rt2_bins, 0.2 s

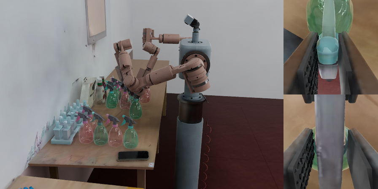R 364 42 213, 38 33 -87, 65 -76 0, 26. L 395 69 243, -23 -20 -95, 65 -76 0, 14. Camera 87 1769 861, 13 -93 -34, -99 -14 0

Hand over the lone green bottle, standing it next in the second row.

0 128 128 128 128 128 128 53 128 128 128 128 128 128 240
